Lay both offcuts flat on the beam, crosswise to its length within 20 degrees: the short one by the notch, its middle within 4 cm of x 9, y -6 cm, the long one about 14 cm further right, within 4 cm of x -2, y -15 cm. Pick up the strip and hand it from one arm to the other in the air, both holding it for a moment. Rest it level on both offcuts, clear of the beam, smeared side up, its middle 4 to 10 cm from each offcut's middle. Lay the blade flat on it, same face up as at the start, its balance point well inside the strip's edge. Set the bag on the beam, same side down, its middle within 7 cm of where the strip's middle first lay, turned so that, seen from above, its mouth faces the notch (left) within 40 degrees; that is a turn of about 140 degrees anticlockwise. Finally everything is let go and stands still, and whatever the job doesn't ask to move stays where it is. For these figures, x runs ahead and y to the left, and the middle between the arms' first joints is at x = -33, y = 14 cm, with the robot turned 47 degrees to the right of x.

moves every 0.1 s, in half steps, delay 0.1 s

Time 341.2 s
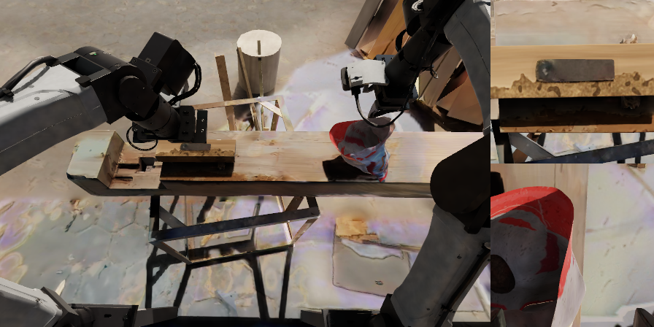C560 R572598347492598520498480598065 L463603330500591541600501498097

R499486488
R499496490
R500502494
R500504496
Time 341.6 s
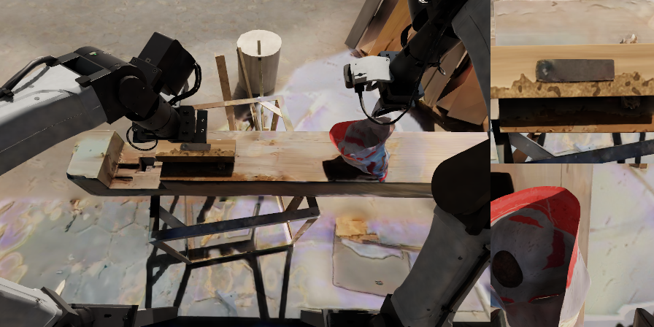C560 R572595346492598520498480598065 L463603330500591541600501498097

R500504498
hold
hold
hold
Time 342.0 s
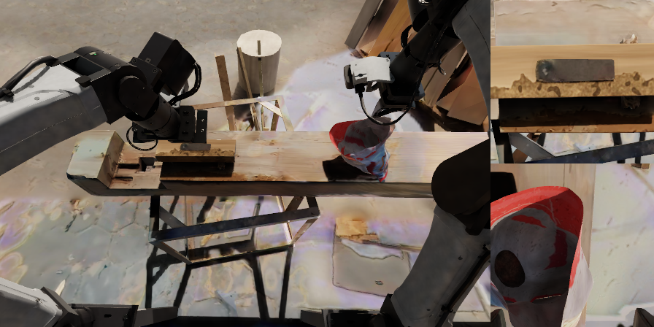C560 R572595346492598519497481598065 L463603330500591541600501498097

hold
hold
hold
hold
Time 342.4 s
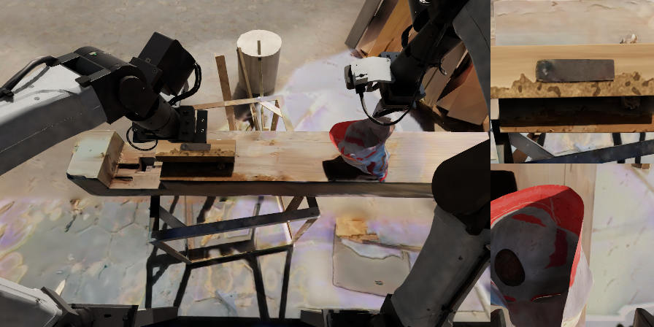C560 R572595346492598519497481598065 L463603330500591541600501498097

hold
hold
hold
hold
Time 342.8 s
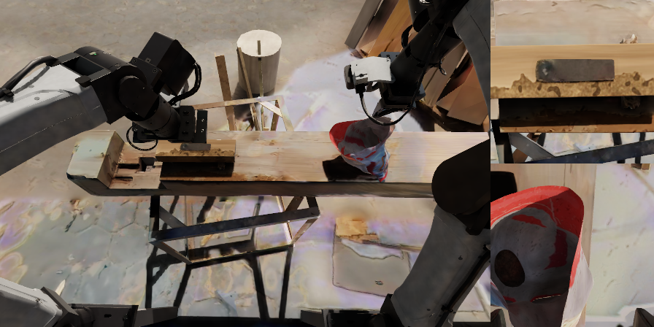C560 R572595346491598519497481598065 L463603330500591541600501498097

hold
hold
hold
hold
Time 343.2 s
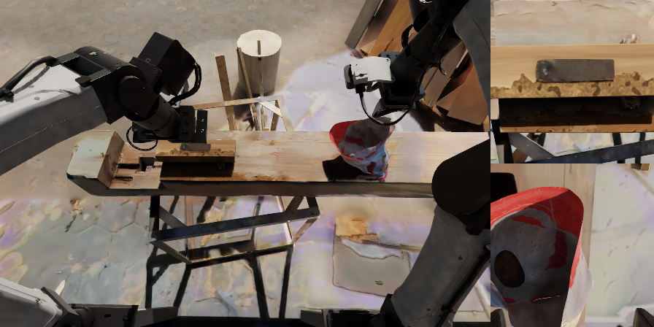C560 R572595346491598519497481598065 L463603330500591541600501498097

hold
hold
hold
hold
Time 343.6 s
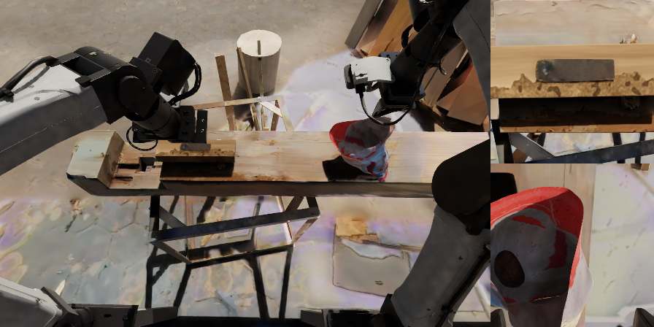C560 R572595346491598519497481598065 L463603330500591541600501498097

done
